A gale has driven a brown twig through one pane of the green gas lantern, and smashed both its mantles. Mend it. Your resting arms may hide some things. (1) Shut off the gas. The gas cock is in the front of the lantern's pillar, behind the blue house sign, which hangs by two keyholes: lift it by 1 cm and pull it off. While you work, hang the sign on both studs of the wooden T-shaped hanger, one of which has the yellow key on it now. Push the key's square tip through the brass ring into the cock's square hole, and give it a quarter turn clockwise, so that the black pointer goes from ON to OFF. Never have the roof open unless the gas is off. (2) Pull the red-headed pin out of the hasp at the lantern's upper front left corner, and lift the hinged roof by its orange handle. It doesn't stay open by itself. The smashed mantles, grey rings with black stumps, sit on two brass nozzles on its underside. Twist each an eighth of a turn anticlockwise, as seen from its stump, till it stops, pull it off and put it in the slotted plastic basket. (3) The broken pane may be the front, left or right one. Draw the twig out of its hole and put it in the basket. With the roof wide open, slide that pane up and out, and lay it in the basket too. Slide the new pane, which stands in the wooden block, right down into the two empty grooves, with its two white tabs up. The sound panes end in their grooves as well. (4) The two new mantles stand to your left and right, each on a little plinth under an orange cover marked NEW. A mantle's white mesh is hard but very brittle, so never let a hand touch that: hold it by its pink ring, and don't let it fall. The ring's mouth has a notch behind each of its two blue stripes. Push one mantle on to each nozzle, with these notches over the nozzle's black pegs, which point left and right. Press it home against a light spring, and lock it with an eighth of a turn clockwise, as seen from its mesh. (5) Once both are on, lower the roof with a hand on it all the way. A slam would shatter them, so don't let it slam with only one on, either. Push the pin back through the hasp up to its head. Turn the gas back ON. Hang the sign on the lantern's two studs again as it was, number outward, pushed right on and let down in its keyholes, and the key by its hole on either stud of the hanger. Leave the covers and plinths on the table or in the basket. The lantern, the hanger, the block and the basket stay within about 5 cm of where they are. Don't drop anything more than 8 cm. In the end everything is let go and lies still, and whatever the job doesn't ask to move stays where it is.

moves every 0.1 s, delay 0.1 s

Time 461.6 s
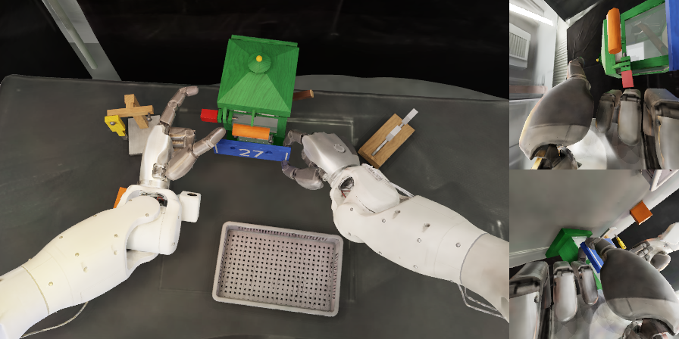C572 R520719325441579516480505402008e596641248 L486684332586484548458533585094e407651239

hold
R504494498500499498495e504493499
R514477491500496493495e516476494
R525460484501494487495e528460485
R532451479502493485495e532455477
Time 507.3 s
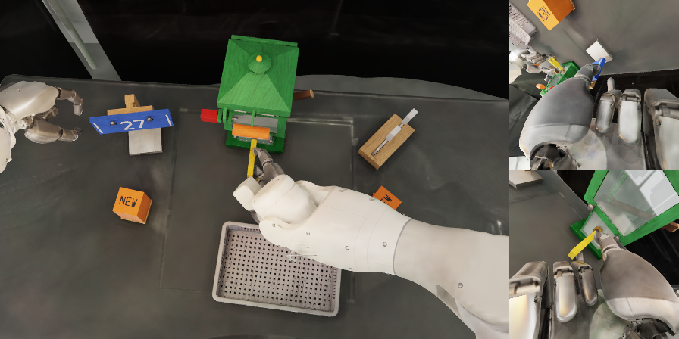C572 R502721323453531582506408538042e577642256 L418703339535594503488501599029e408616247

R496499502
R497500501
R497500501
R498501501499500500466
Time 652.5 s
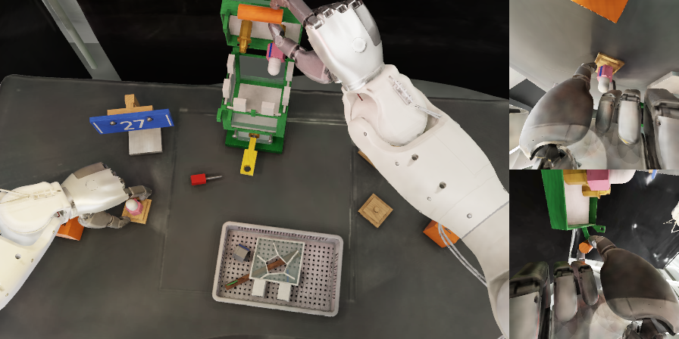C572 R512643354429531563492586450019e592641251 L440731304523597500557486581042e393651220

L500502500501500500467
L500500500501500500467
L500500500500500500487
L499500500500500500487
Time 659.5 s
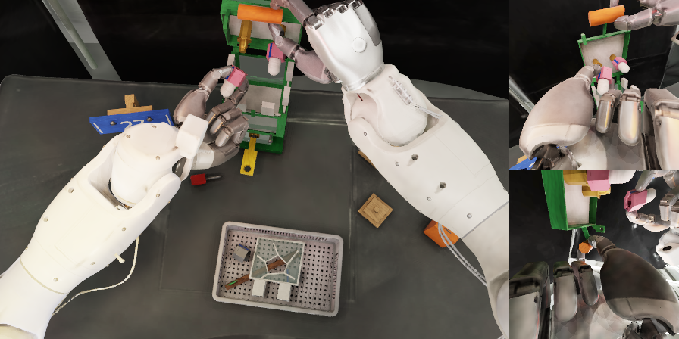C572 R512643354429531563492586450019e592641251 L497664342549471583562578491026e415662238

L502506502480497476490e513515496
L502505501481498477490e512514496
L502505500483498478490e511513495
L501505499484498479490e510512495
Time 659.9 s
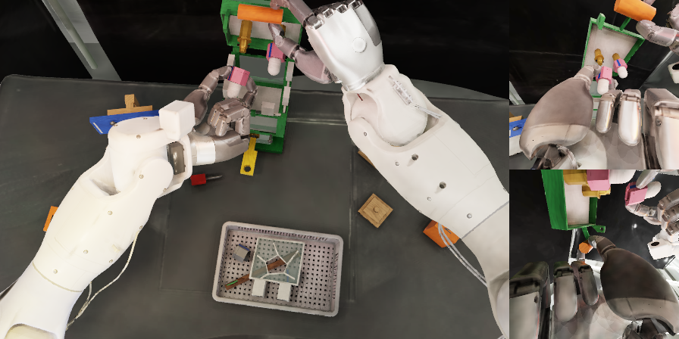C572 R512643354429531563492586450019e592641251 L498665343536481591585546476026e420668236

L501504499485499480490e510511495
L500504499486499482490e510510495
L500503499488499484490e509509495
L500503499490500486490e508508496
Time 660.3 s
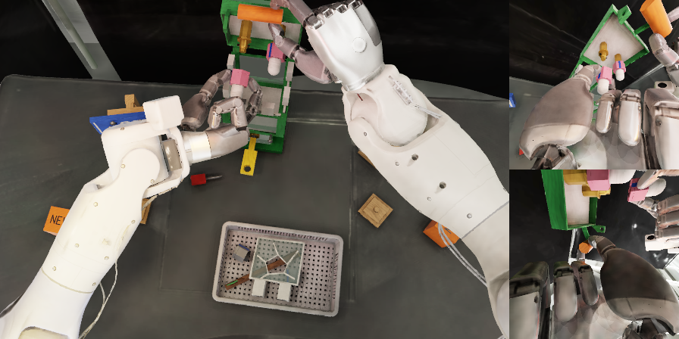C572 R512643354429531563492586450019e592641251 L497666343530491595595514471026e424672234

L499502499491500488490e506506497
L499502499493500490490e505505497
L500502500496500493490e504504498
L500501500497500496490e502502499
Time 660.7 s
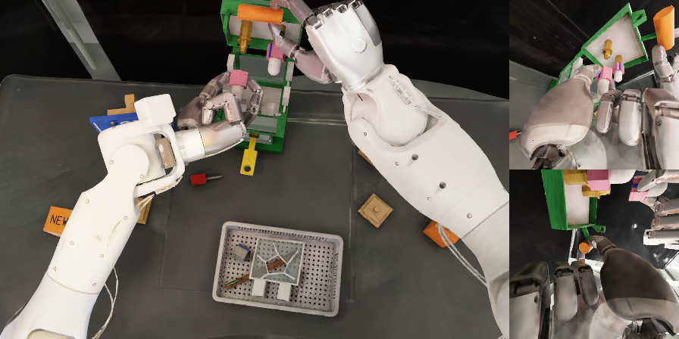C572 R512643354429531563492586450019e592641251 L497667343529497596595494471026e426675233

Le500500500
hold
hold
hold
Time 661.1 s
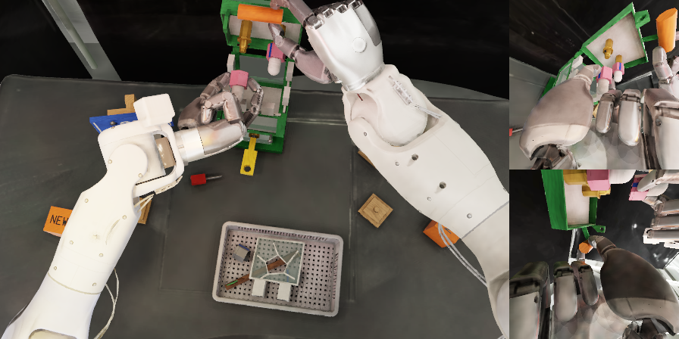C572 R512643354429531563492586450019e592641251 L497667343529498596595491471026e427675233

hold
L500500503501501501490
L500499505501503502490
L499498506501503502490e491486510
L499498506501502502490e489484511
L498498506501502502490
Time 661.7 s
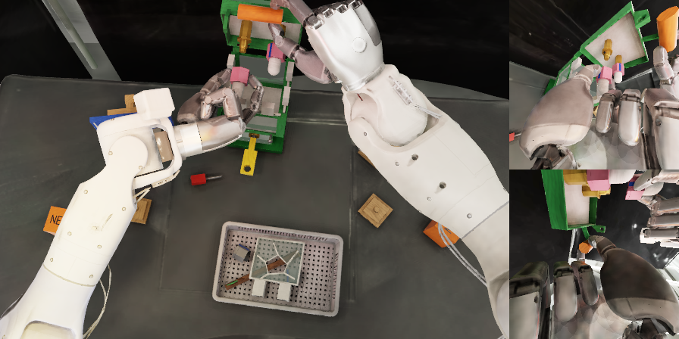C572 R512643354429531563492586450019e592641251 L497667345532498595594493468026e425672236

L499498504
L500499502
L501500502e492488506
L501500503e491486507
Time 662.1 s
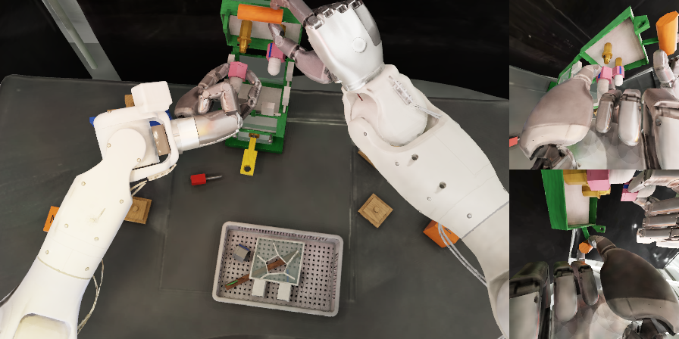C572 R512643354429531563492586450019e592641251 L497667346534498594594495466026e424669238

L498498505
L500499503
L501499503
L501499503e497491506
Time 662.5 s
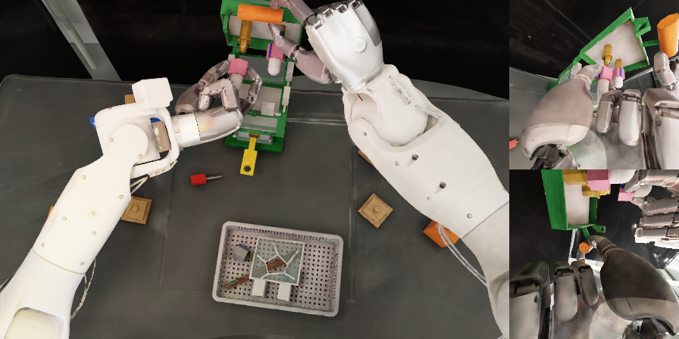C572 R512643354429531563492586450019e592641251 L497666348534498594594495466026e422665240

L501499503e495489506
L499499504
L500499503
L501499503
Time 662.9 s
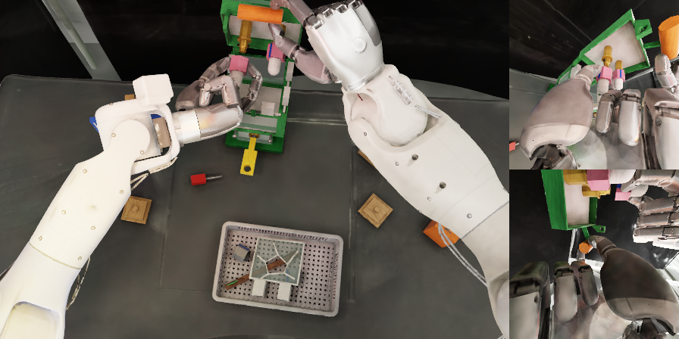C572 R512643354429531563492586450019e592641251 L497666349534498594594495466026e421662241

L501499503
L501500502e497491505
Le496492504
hold
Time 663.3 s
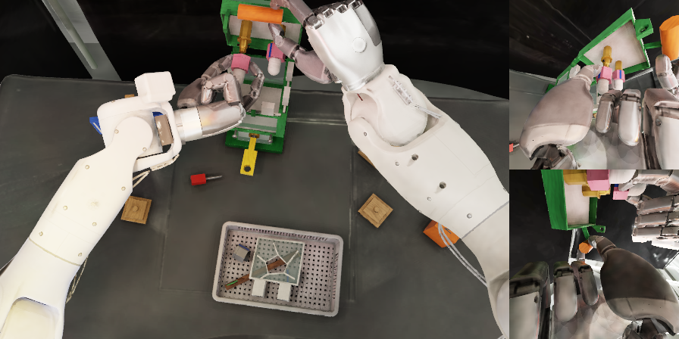C572 R512643354429531563492586450019e592641251 L497666350534498594594495466026e421661243

hold
hold
L501499502499501500490
L501498505
L501497504
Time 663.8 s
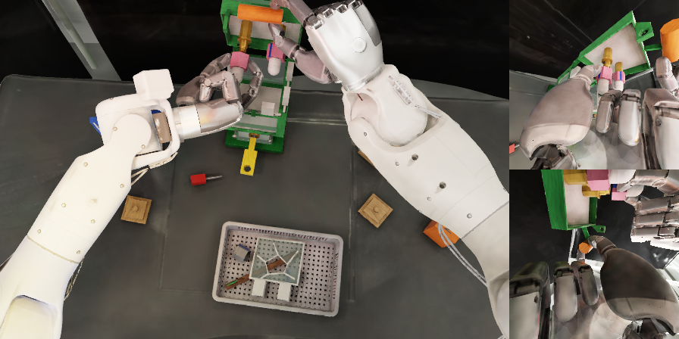C572 R512643354429531563492586450019e592641251 L497666351534498594594495466026e421660243

L501499503
L502499503
L502499503e499491505
L501499503e498489506
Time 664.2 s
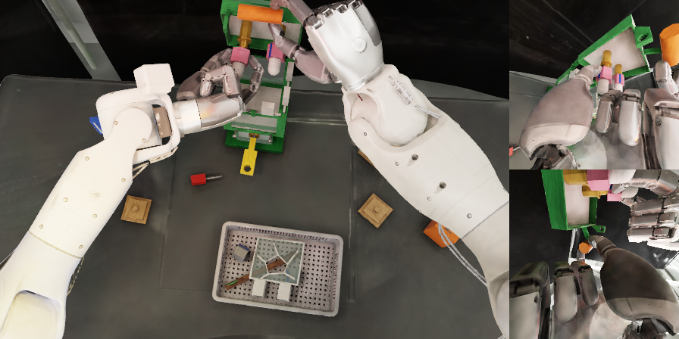C572 R512643354429531563492586450019e592641251 L498665352535499594594494465026e422659245

L499498504
L501499504
L501500502
L501500502
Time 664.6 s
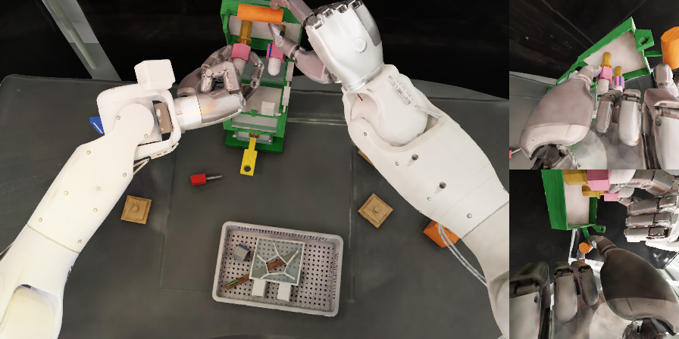C572 R512643354429531563492586450019e592641251 L498665354534498594594494466026e422656246

L501500503
L501499503e500492504
L501499503e499491504
L500499503
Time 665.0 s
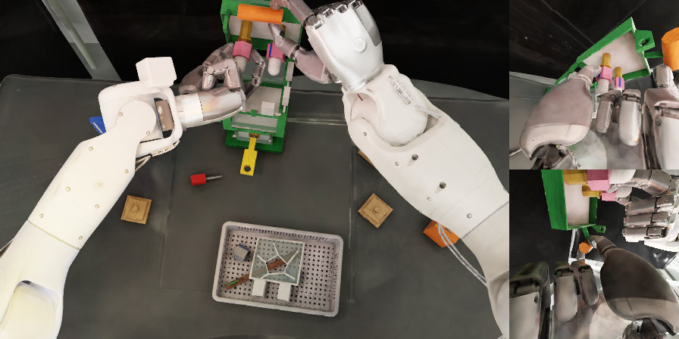C572 R512643354429531563492586450019e592641251 L498665355535498594594494465026e422655247

L500499503
L501500503
L501500502
hold
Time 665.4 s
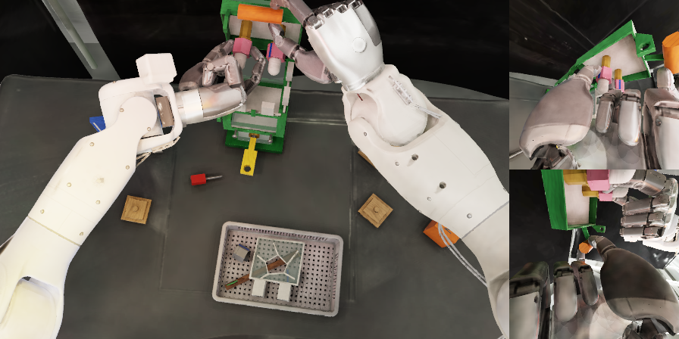C572 R512643354429531563492586450019e592641251 L498664356535498594594494465026e423653248

hold
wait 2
L500499501501497507490
L500499501503495515490
L500499500504495518490
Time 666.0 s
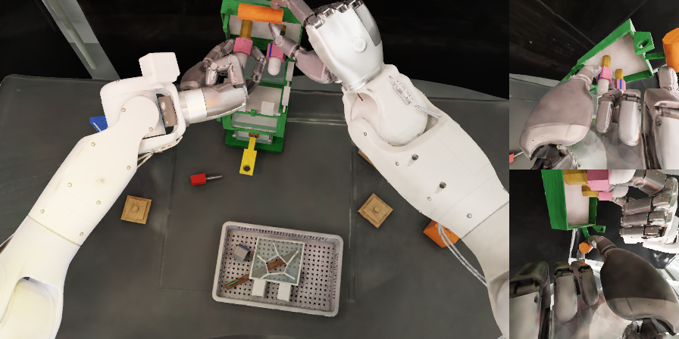C572 R513643354429531563492586450019e592641251 L499664356532500595595502468026e423653249

L500499500504495518490
L501499500503495518490
L501499500503495518490
L501499500504495517490
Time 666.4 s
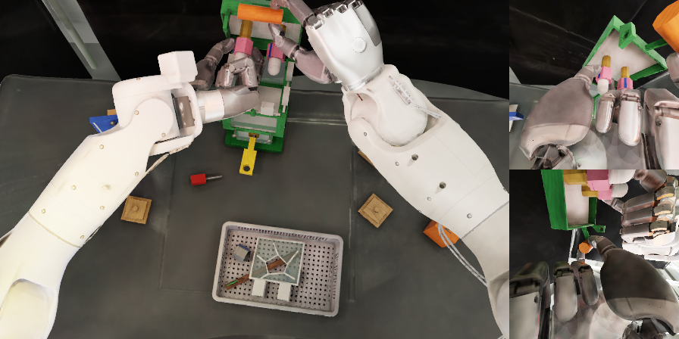C572 R512643354429531563492586450019e592641251 L499664356525503597592529476026e422650250

L501499500504495517490
L501499500503495518490
L501499500503496518490
L501500500504496518490
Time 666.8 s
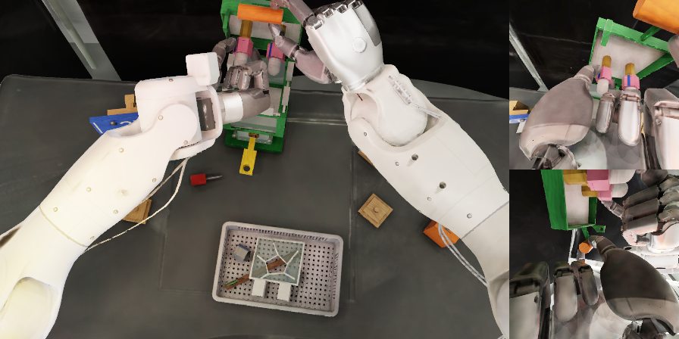C572 R512643354429531563492586450019e592641251 L500664356517504598584551483026e424647252

L502500500504496519490e508482509
L501499500502498511490e504485506
hold
hold
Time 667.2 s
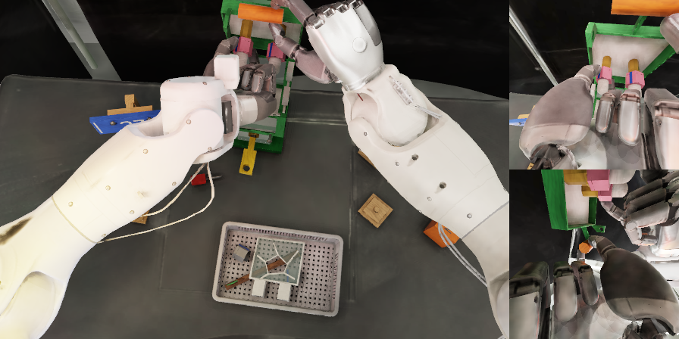C572 R513643354429531563492586450019e592641251 L500664356511503599571570490026e427642255

hold
L501500500500500500515
L501500500500500500515
L500500500500500500511
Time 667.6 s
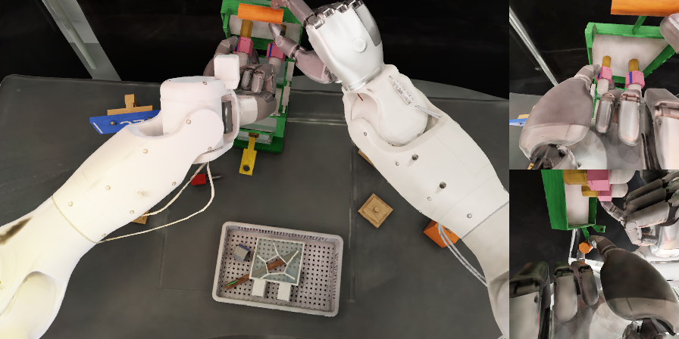C572 R512643354429531563492586450019e592641251 L500664356512503599571570489030e427642255

hold
hold
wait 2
L499501494
L498502489
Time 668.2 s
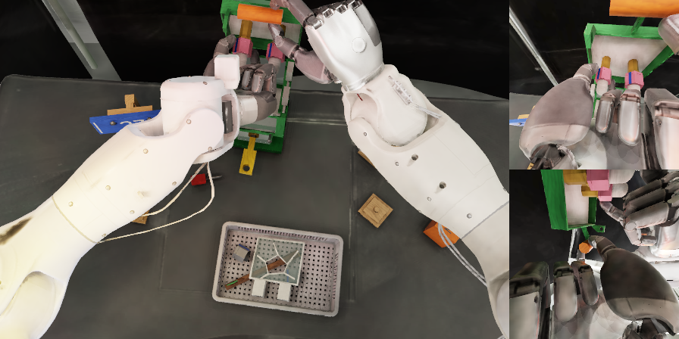C572 R512643354429531563492586450019e592641251 L500664356512503599571570489036e426641255

L497504488
L497503489e489489498
L498502492e491484500
L497500494
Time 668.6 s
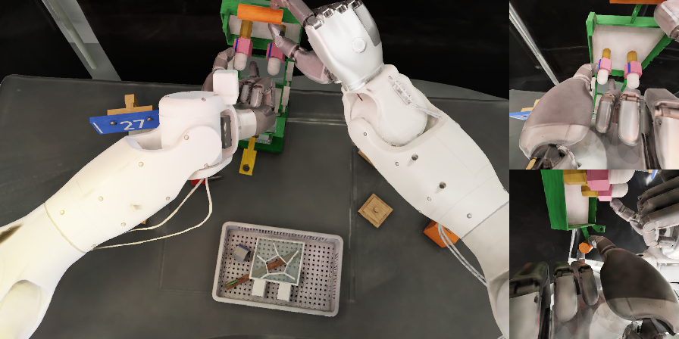C572 R512643354429531563492586450019e592641251 L499666351512504599571570489036e422640253

L498502493
L498502493
L499502493e494486500
L498502494e494483501
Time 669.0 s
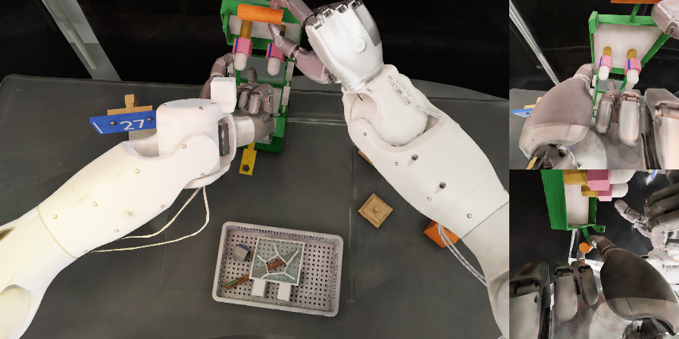C572 R512643354429531563492586450019e592641251 L499666348512503599571570489036e420638253

L498499495
L499501495
L499501496
L498501496e497489500
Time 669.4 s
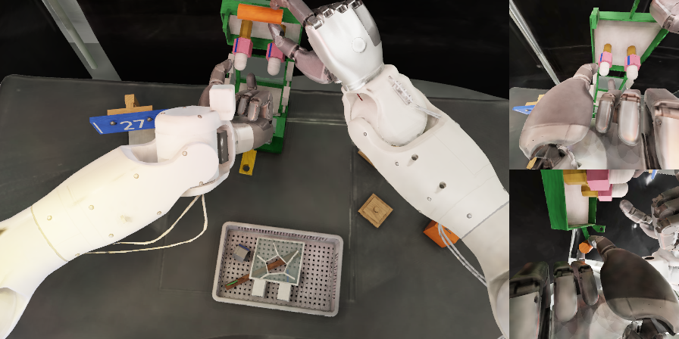C572 R512643354429531563492586450019e592641251 L499666346512503599571570489036e418635252

L498497493e495485500
L498491492
L498493492
L498497496
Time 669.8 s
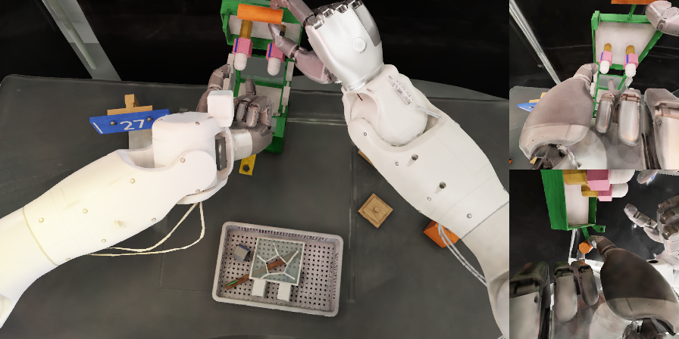C572 R512643354429531563492586450019e592641251 L498665343512503599571570489036e416631252

hold
Le500495501
Le500495501
hold
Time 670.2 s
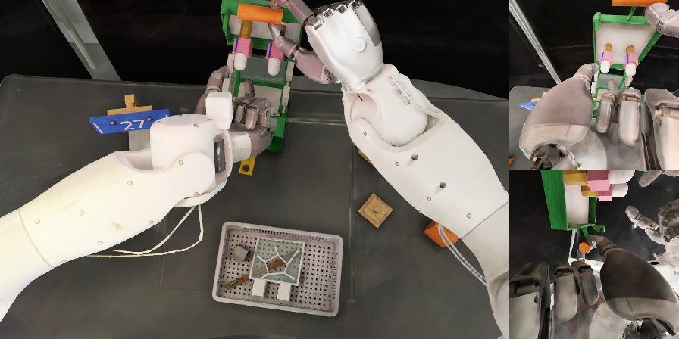C572 R512643354429531563492586450019e592641251 L498664342512503599571570489036e416629252

hold
hold
L500500499501502502500e499498500
L499502496505507508500e496492498
L496506491509512516500e492486496
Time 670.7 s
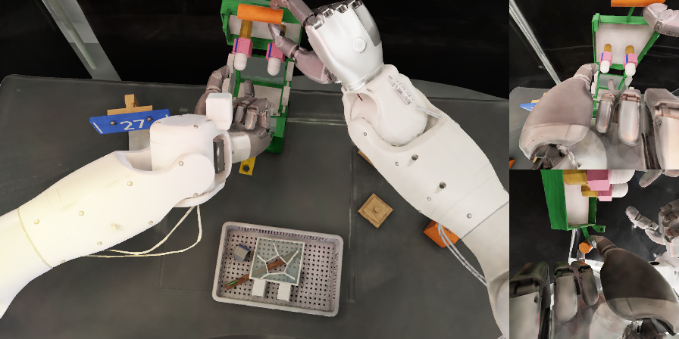C572 R512643354429531563492586450019e592641251 L498664342514502599568572489036e415628251

L491511485511516522500e488481493
L485517480511519526500e486477491
L479523477509520528500e485477489
L475527475506519527500e486479488
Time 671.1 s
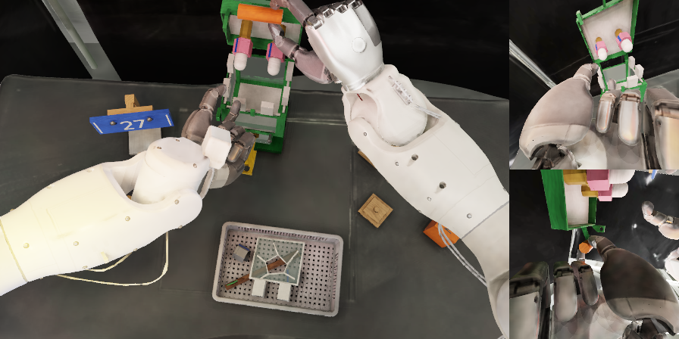C572 R512643354429531563492586450019e592641251 L494671334540497592536592487036e410620248

L474526476503516523500e488482488
L477521480502512518500e490486490
L485513487501507511500e494492494
L494505495500502504500e498497498
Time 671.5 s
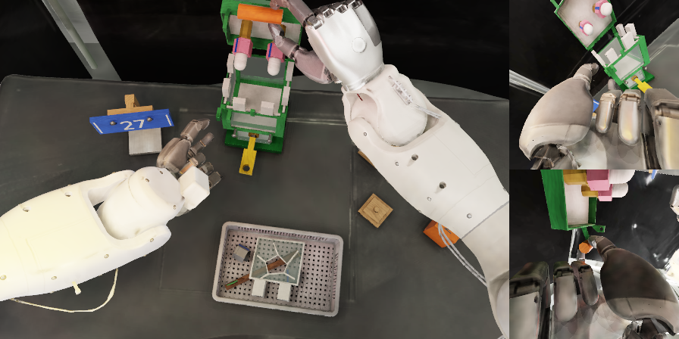C572 R512643354429531563492586450019e592641251 L484682324558508581504599487036e406614244

hold
hold
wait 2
L500502500500501501500e501500501
L500509499501503505500e504499503
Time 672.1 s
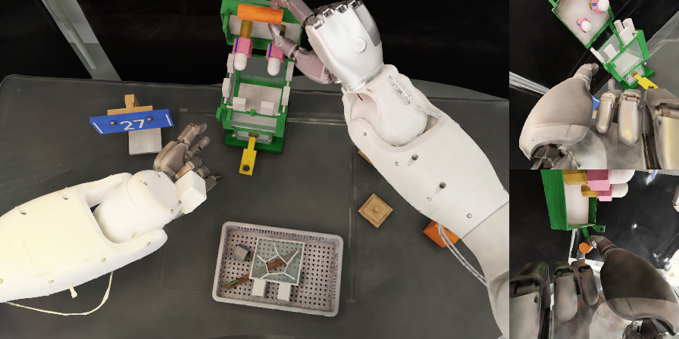C572 R512643354429531563492586450019e592641251 L483682323558509581502599487036e405613244

L500517498503506511500e509499507
L499525497505509516500e513499510
L498531496506512520500e517499512
L498534495507515524500e521499514
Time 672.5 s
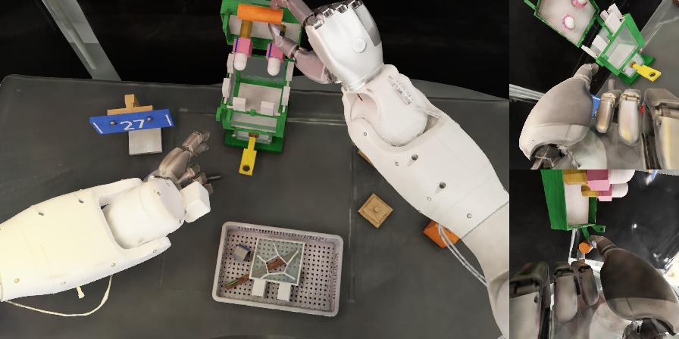C572 R512643354429531563492586450019e592641251 L483691322564517575482598493036e410612247

L496536495509518527500e524499515
L494536495511521530500e527499515
L493534495512523531500e530499515
L493530496513525531500e532499514
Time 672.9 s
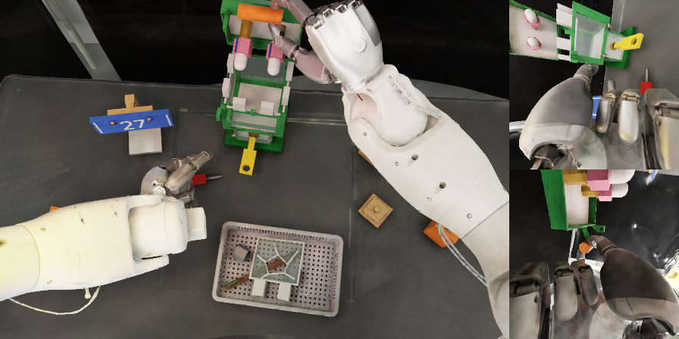C572 R512643354429531563492586450019e592641251 L480707320572537559445582517036e420612253

L493527497513528532500e533499512
L494523498513530532500e533499511
L494519499513530530500e533499509
L495515499513531528500e533500507
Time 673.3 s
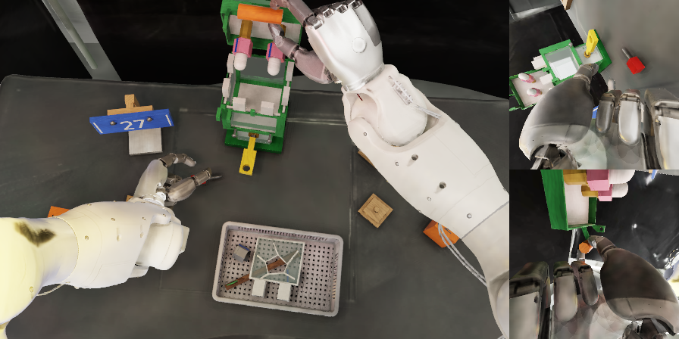C572 R512643354429531563492586450019e592641251 L476719319569562538430543557036e434612258

L497511499512531526500e531500505
L498508499511529524500e529500504
L498506500510526521500e526500502
L499504500508523518500e523500501
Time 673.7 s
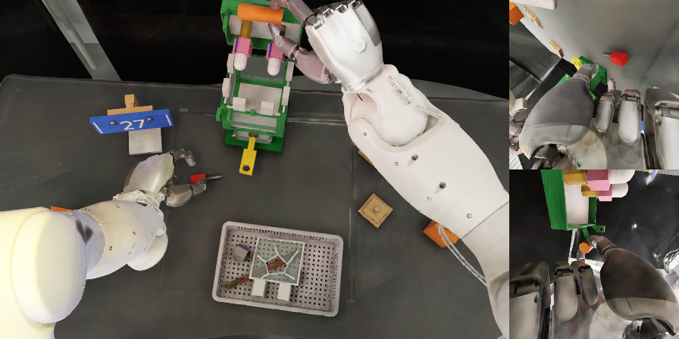C572 R512643354429531563492586450019e592641251 L473723318555581522453507588036e446611260

L500503499506519515500e518500500
L500501499504514510500e513500500
L499501500502508506500e508500500
L501500500501503502500e503500500
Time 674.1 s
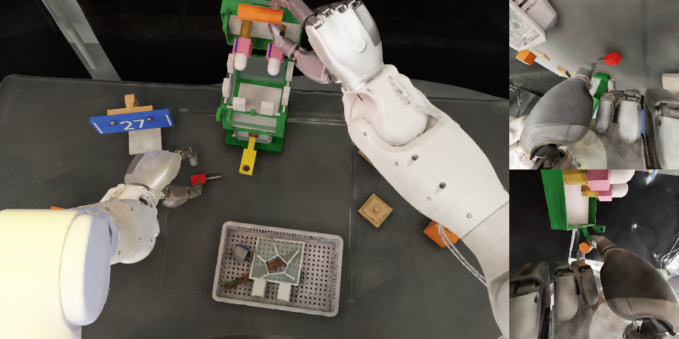C572 R512643354429531563492586450019e592641251 L472724318544589516476494597036e453611261

hold
hold
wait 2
R499503495
R498506490
